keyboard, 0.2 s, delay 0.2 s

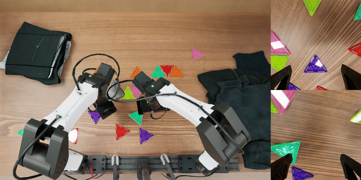R 74 854 205, -1 100 -1, 99 1 14, 85. L -134 831 210, -1 100 -3, 56 -2 -82, 85. Camera 899, 0 95 32, 100 0 0

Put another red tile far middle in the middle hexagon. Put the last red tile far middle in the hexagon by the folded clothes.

R> a17 s14 i1 q6 L> a18 f1 s15 q6
